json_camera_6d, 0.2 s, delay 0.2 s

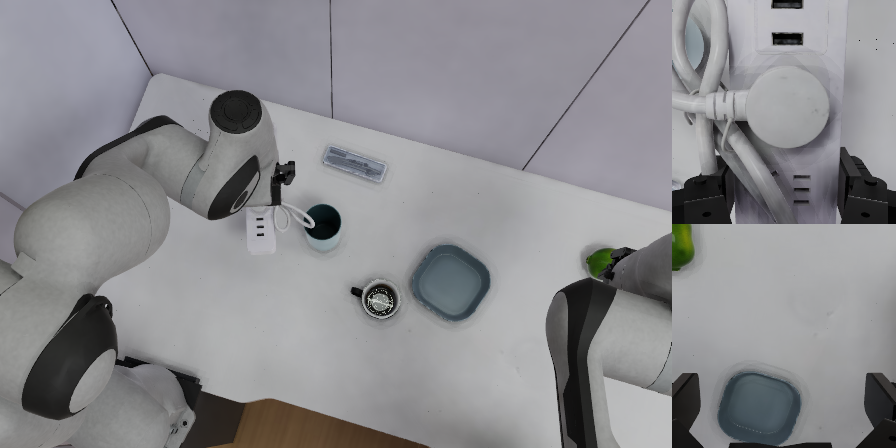R 383 121 1053, -1 26 97, -30 92 -25, 85. L -136 -69 1289, -1 25 97, -100 5 -2, 46. Camera 1388, -1 -27 -96
{"right": {"position": [0.383, 0.121, 1.053], "rotation": [0.954, 0.290, -0.073, -0.299, 0.920, -0.251], "gripper": 0.085}, "left": {"position": [-0.136, -0.069, 1.289], "rotation": [0.054, 0.967, -0.250, -0.999, 0.051, -0.020], "gripper": 0.046}}

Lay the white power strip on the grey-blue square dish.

{"right": {"position": [0.383, 0.121, 1.053], "rotation": [0.954, 0.290, -0.073, -0.299, 0.920, -0.251], "gripper": 0.085}, "left": {"position": [0.077, -0.027, 1.289], "rotation": [-0.040, 0.970, -0.241, -0.999, -0.044, -0.014], "gripper": 0.006}}
